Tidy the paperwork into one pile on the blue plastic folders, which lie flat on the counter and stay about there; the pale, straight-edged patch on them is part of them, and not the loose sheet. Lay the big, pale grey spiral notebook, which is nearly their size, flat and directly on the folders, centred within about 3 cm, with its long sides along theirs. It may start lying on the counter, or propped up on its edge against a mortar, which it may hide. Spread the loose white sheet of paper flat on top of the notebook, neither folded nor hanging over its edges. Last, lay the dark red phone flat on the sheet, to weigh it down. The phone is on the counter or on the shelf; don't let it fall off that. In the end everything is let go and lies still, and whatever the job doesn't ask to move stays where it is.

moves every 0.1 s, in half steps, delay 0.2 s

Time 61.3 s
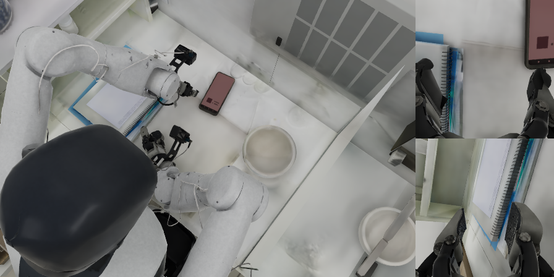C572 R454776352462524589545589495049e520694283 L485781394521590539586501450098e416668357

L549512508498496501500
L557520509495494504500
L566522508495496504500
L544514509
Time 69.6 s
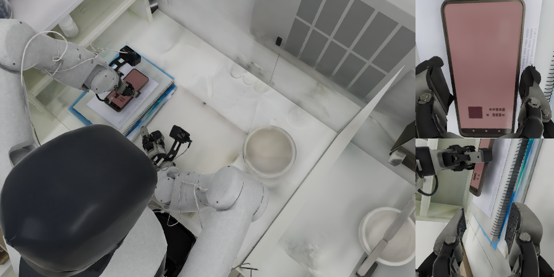C572 R454776352462524589545589495049e520694283 L434788395521593531579503438080e398655354

L489506506
L491506504
L491506504
L491506504
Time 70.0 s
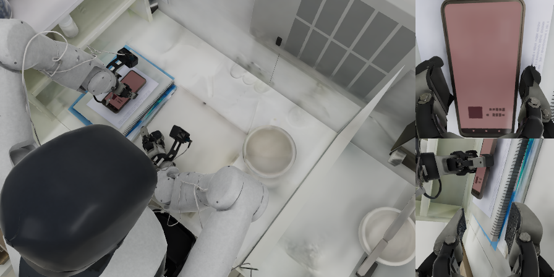C572 R454776352462524589545589495049e520694283 L431790395521593530579502438080e398657355

L492504506
L496500505
L500496507
L500496507
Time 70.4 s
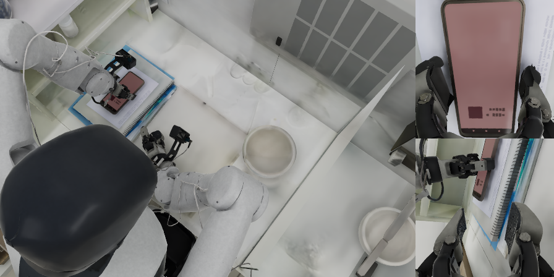C572 R454776352462524589545589495049e520694283 L429791395521593530579502438080e397658356

L500496507
L500496507
L502496506
L502498506
L501498504
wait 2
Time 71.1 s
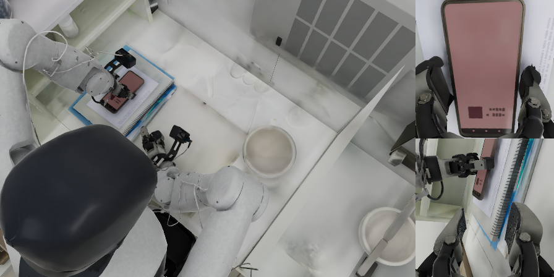C572 R454776352462524589545589495049e520694283 L429791396521593531579503438080e397658356

hold
L502506499
L502510499
L503510500
L503508500
L503506500
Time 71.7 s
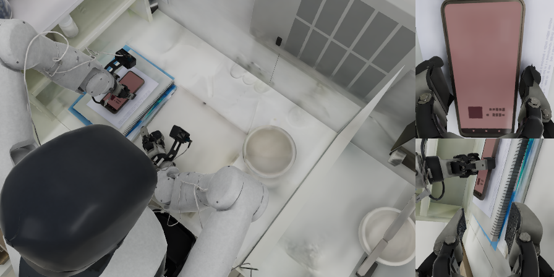C572 R454776352462524589545589495049e520694283 L429792396521593531579503438080e397658356

L502508499
L502508499
L502508499
L500500500
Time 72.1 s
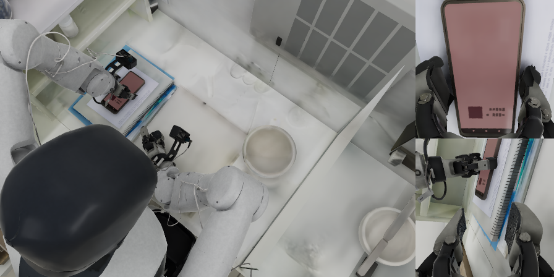C572 R454776352462524589545589495049e520694283 L430793396521593531579503438080e398659357

hold
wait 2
L500500500500500500519
L500498500500500500519
L499500498500500500515
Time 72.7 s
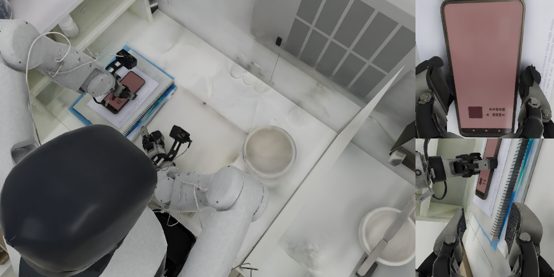C572 R454776352462524589545589495049e520694283 L430793396521593531579503438080e398659357

L499500498
L499482498
L499464498
L514430512
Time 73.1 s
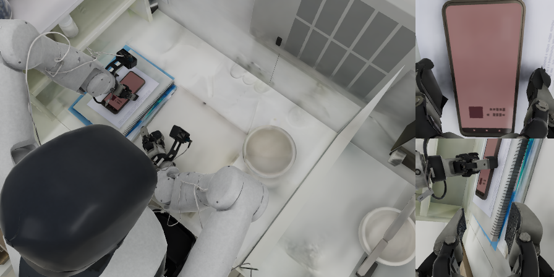C572 R454776352462524589545589495049e520694283 L430792396521593531579503438098e398658356

L527406522
L548396537
L558400544
L543438530
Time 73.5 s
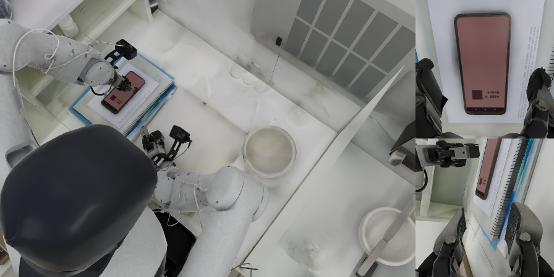C572 R454776352462524589545589495049e520694283 L432781397521593530579502438098e396651351

L518476514
hold
hold
hold
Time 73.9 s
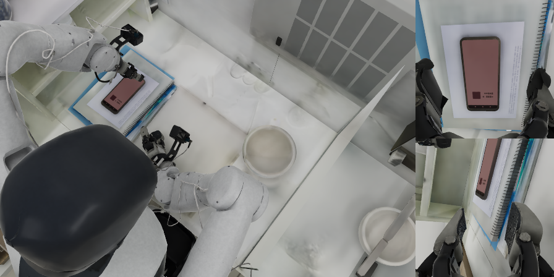C572 R454776352462524589545589495049e520694283 L439769403521593531579503438098e397646346

hold
hold
hold
hold
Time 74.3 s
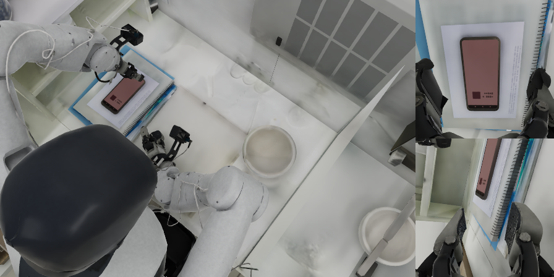C572 R454776352462524589545589495049e520694283 L439768403521593531579503438098e397646346

hold
hold
hold
hold
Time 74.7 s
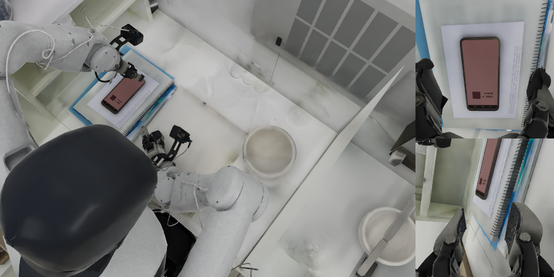C572 R454776352462524589545589495049e520694283 L439768403521593531579503438098e397645346

hold
hold
hold
hold
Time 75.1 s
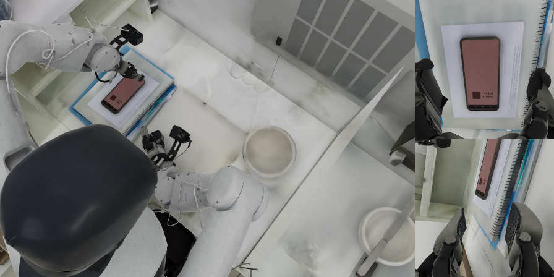C572 R454776352462524589545589495049e520694283 L439768403521593531579503438098e397645346

done
